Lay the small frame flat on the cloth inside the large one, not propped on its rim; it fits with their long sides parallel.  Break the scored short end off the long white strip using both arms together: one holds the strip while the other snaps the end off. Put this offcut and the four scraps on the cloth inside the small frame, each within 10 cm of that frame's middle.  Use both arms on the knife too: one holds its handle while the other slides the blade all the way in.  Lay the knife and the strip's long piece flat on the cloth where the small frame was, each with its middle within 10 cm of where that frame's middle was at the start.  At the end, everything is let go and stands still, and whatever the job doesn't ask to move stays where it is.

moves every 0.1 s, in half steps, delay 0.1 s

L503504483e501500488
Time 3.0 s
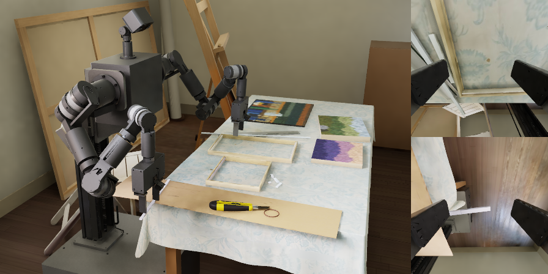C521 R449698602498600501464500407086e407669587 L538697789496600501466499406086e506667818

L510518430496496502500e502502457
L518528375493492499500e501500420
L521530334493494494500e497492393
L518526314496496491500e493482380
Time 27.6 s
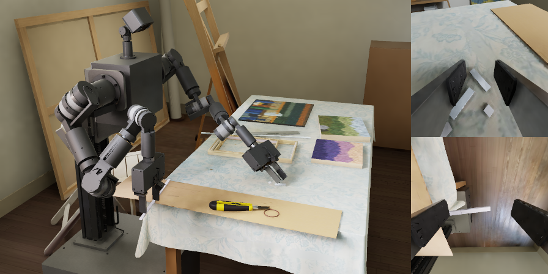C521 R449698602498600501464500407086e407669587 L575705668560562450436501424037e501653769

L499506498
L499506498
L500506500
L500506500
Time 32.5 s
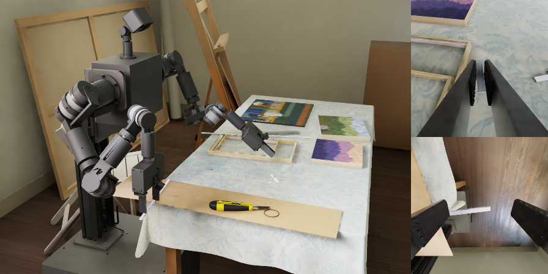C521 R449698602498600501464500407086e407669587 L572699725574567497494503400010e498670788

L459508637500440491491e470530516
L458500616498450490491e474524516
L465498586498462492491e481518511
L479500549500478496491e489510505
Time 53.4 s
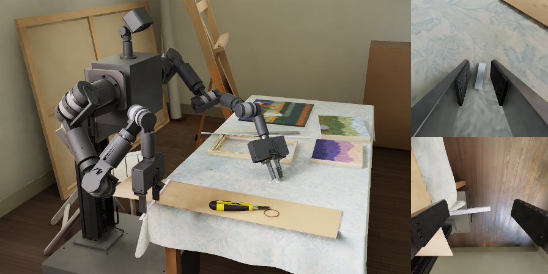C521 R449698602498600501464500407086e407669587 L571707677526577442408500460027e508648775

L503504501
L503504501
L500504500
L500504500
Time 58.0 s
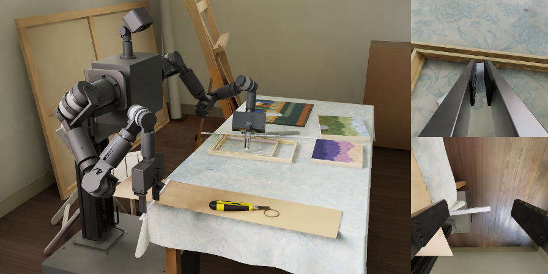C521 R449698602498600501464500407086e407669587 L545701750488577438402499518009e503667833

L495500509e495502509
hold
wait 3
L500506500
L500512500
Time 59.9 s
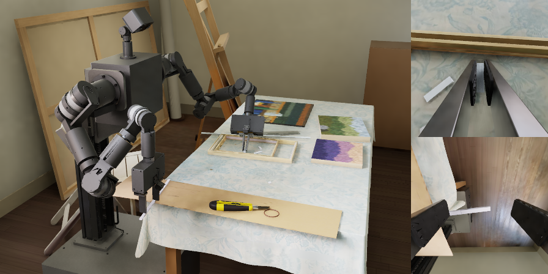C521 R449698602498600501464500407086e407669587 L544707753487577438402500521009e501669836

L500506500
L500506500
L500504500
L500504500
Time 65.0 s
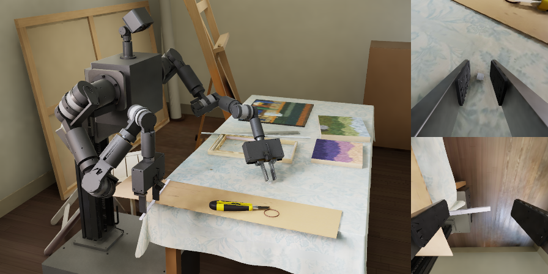C521 R449698602498600501464500407086e407669587 L564707672520571432404500472026e508653779

L500504500e516488510
L500504500e517486514
L503504501
L500504500
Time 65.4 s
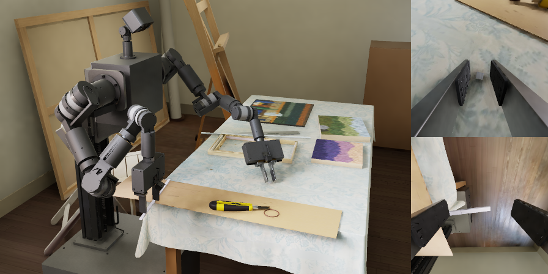C521 R449698602498600501464500407086e407669587 L564708672519571432404500472026e509651780

L498504501
L500504500
L500506500e510490507
L500504500e512488508
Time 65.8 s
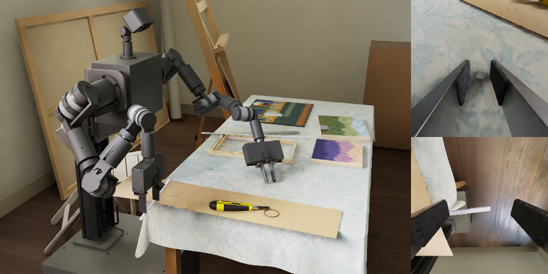C521 R449698602498600501464500407086e407669587 L564709672519571432404500472026e510651780

L501504502
L500504500
hold
hold
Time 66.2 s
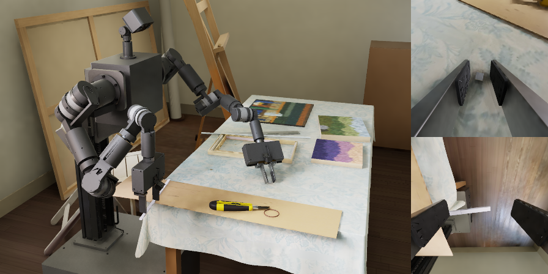C521 R449698602498600501464500407086e407669587 L564709672520571432404500472026e511650781

hold
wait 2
L501502502502500499474
L501502502502500499474
L500500500500500500491
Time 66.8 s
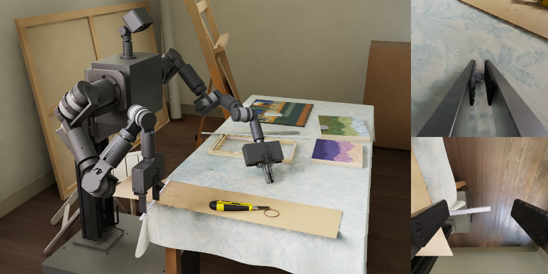C521 R449698602498600501464500407086e407669587 L564709672520571432404500472010e511650781

L500502500500500500491
L500502500500500500491
L501478506
L499456512
L496442530
L493434547
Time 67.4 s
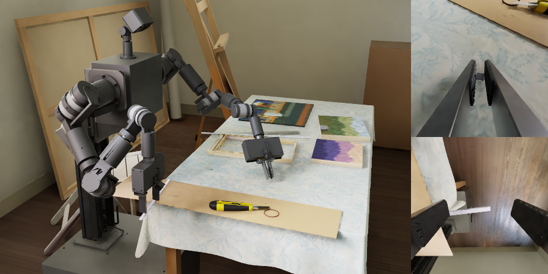C521 R449698602498600501464500407086e407669587 L563703674519571432404500472010e512650784

L494434555
L493432558
L493430558
L493430558
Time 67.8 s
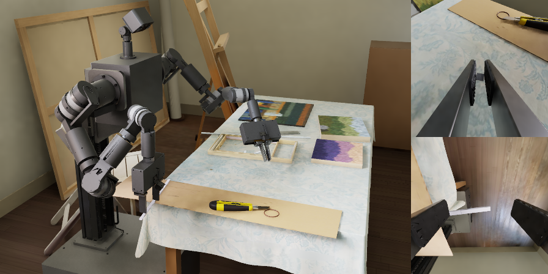C521 R449698602498600501464500407086e407669587 L561688686519571432404500472010e517650796

L495438551
L496448544e507492530
L497472523e501500513
L500496504
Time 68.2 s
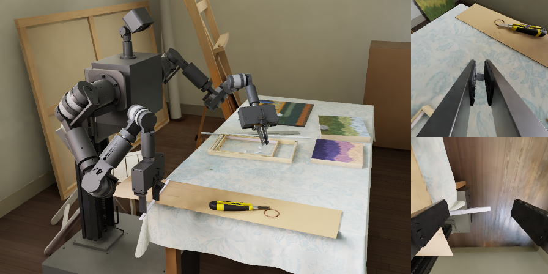C521 R449698602498600501464500407086e407669587 L560676695520571432404500472010e519648804

hold
hold
hold
L502504508e500502504
L504520529503504501491e497512517
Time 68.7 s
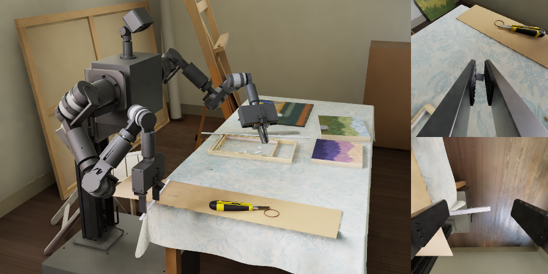C521 R449698602498600501464500407086e407669587 L560675696520571432404500472010e519649805

L505540555506506504491e492522530
L503556580508508507491e485532544
L500566601508512507491e480538557
L493568615508514507491e473540567
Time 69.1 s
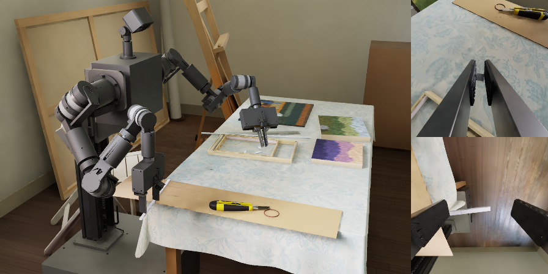C521 R449698602498600501464500407086e407669587 L561685710513574435402499478010e517654813

L487568625507516506491e467538572
L479564628506520504491e462534577
L473556629503520503491e461528573
L469544624503520501491e458522572
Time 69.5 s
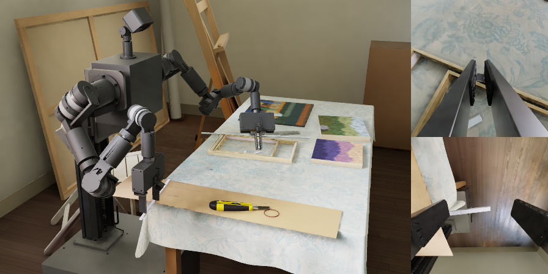C521 R449698602498600501464500407086e407669587 L558699737502578437400497493010e510661828

L466536614504520498491e461514564
L468524598501520497491e464508556
L471516581501516497491e469504547
L478510558501512497491e476502535
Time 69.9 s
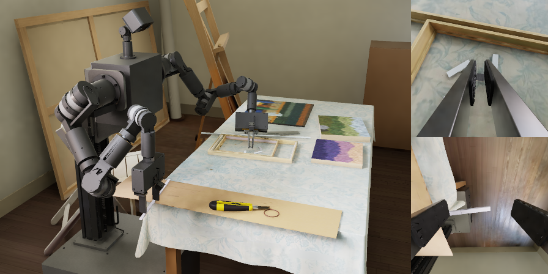C521 R449698602498600501464500407086e407669587 L551705760494579439400499509010e502665841

L486506533501508497491e487502519
L495502513e494500507
hold
hold
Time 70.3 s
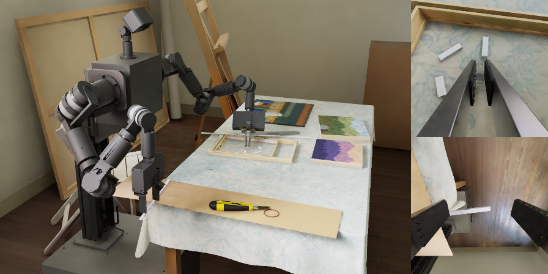C521 R449698602498600501464500407086e407669587 L548706767492579439401500513010e499665846

hold
hold
R500500500500500500460 L499502498
R500500500500500500460 L499504498
R500500500500500500462e488480475 L502504499
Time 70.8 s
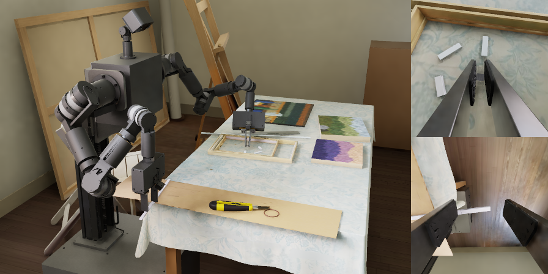C521 R449698602498600501464500407062e407669587 L548706767492579439401500513010e499665846

R500500500500500500474e486474469 L500504500
R499500498500500500492 L500504500
L500506500
L500506500
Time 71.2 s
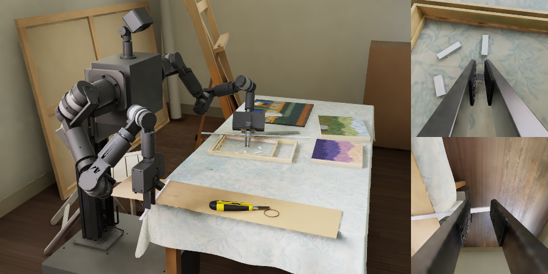C521 R449698602498600501464500407025e406666583 L548707767492579440401500514009e499665846

Re487472471 L500506500
Re486470469 L500504500
L499504498
L501506497
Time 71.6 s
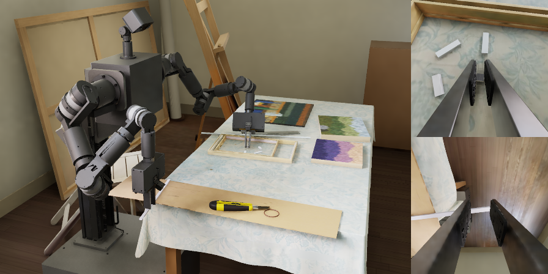C521 R449698602498600501464500407025e404663580 L548708767492579440401501513009e498665846

L502504499
hold
hold
hold
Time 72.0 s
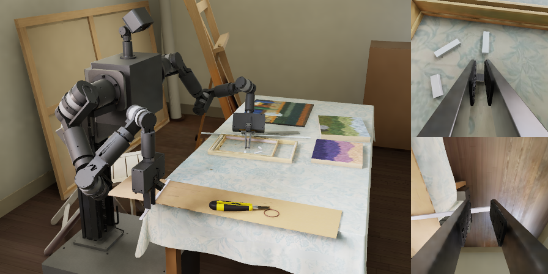C521 R449698602498600501464500407025e404663580 L548709767492579440401500513009e498665846

hold
hold
hold
L500498500498500501517
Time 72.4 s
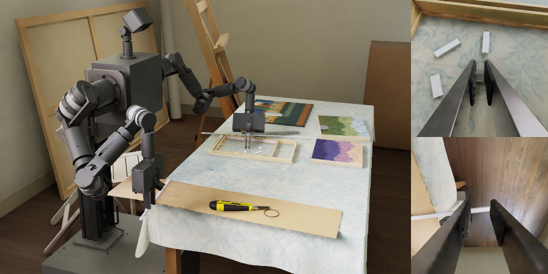C521 R449698602498600501464500407025e404663580 L549709767492579440401500513009e498665846

L500498500498500501518
L495472494500500500505
L492446486
L484428470
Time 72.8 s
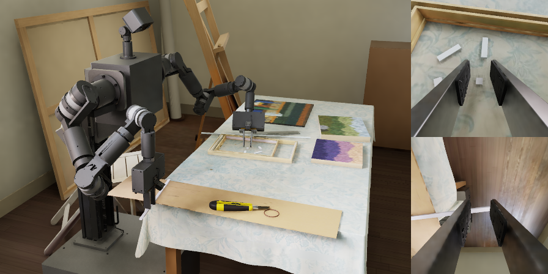C521 R449698602498600501464500407025e404663580 L548705766492579439401500513026e499665845

L478416457
L477412454
L476410452
L478420457
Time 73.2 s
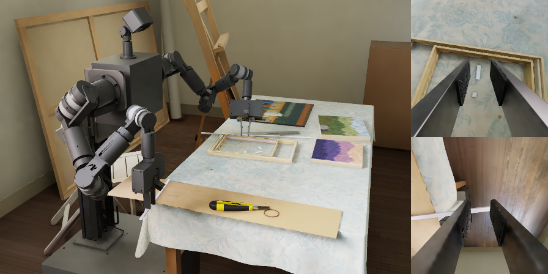C521 R449698602498600501464500407025e404663580 L543687757492579439401500512026e505660842

L480426461
L488460479
L498490496
hold
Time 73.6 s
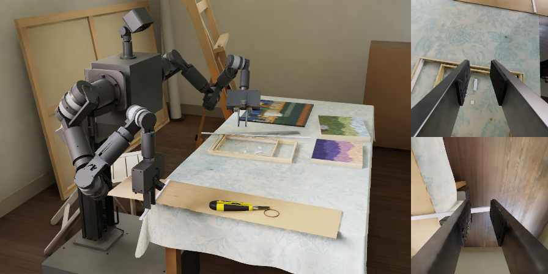C521 R449698602498600501464500407025e404663580 L540675750493579439401501513026e511656837

hold
Re502500499
R502500504498502501500e504500500
R502502510499506503500e508500503
R504504514501510502500e509500505
R504504518499512503500e511502506
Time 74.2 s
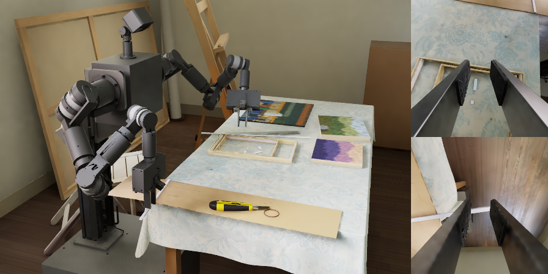C521 R450698603497600501461499408025e405662580 L540675750492579439401501513026e511656837

R505504520497512503500e517500508
R506506523499514503500e519500509
R506506528497518503500e520500511
R505506531495520504500e526500513
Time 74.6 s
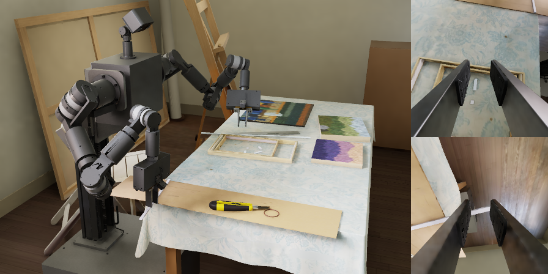C521 R450699607495600500452498412025e408662581 L540675750492579439401501513026e511656837

R506508532495520504500e526500514
R505508535495520504500e529498515
R506506537495522504500e530498517
R506506537493526503500e532496518
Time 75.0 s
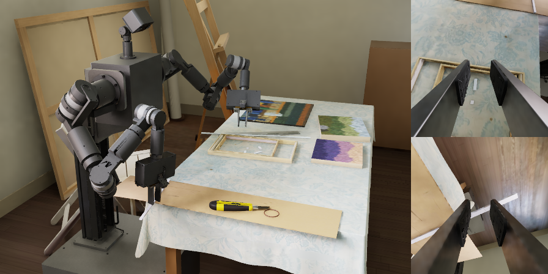C521 R452701615491600497436492423025e415662585 L540675750492579439401501513026e511656837

R503506536491526504500e532496518
R503506536490526502500e531496521
R503506536489526501500e532494523
R501506535487526501500e532492523
